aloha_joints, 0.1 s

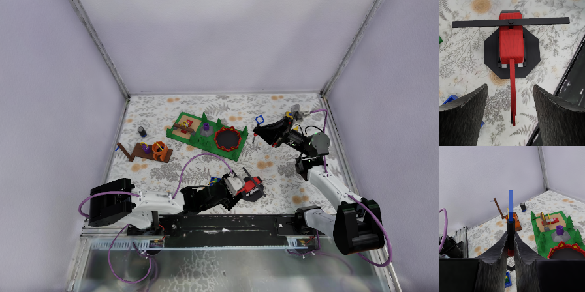R joints 9 65 32 56 -52 38, 276 -114 324, 43 87 24, 88 -35 -32, 9. L joints -77 78 30 19 -16 -9, 123 -39 94, 46 -75 -47, -86 -52 -2, 58. Camera -170 14 965, 51 2 -86, 0 -100 -2
[-1.344, 1.367, 0.526, 0.329, -0.273, -0.158, 0.65, 0.154, 1.138, 0.554, 0.974, -0.914, 0.658, 0.10]

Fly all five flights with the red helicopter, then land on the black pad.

[-1.344, 1.395, 0.548, 0.359, -0.287, -0.172, 0.66, 0.154, 1.138, 0.554, 0.974, -0.914, 0.658, 0.00]
